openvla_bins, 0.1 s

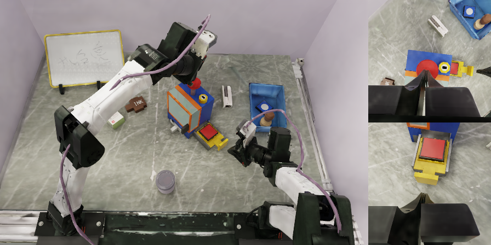R 163 94 976, -71 -28 65, 64 -65 42, 0. L 32 -148 877, 50 -14 86, 73 60 -33, 0. Camera 938, 4 -52 -86

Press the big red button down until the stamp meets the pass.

128 126 127 129 128 128 0 128 128 128 128 128 128 0
